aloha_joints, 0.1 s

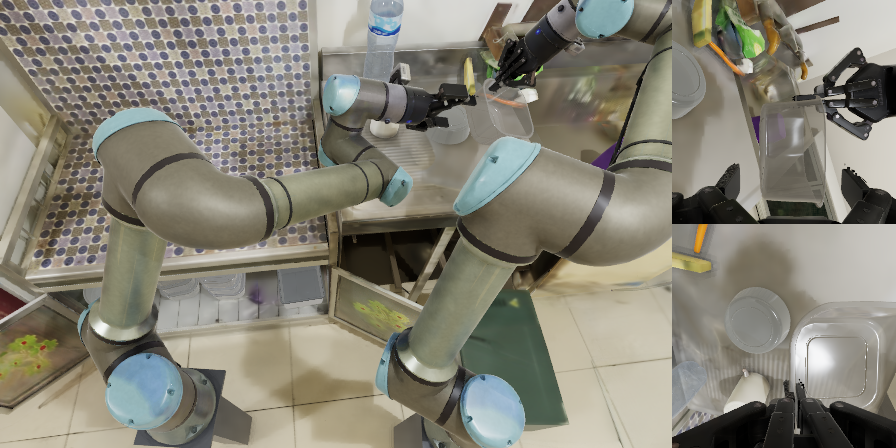R joints 64 -67 57 -75 -66 -132, 673 -365 405, 9 40 -91, -95 -23 -20, 3. L joints 44 -59 86 -187 -114 -241, 587 -279 394, 29 -90 -32, -23 -39 89, 88. Camera -102 -22 984, 54 1 -84, 5 -100 2
[0.763, -1.031, 1.509, -3.260, -1.998, -4.207, 1.00, 1.117, -1.163, 0.992, -1.307, -1.149, -2.309, 0.04]

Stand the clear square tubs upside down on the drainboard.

[0.763, -1.025, 1.500, -3.257, -2.001, -4.207, 1.00, 1.117, -1.163, 0.992, -1.307, -1.150, -2.310, 0.00]
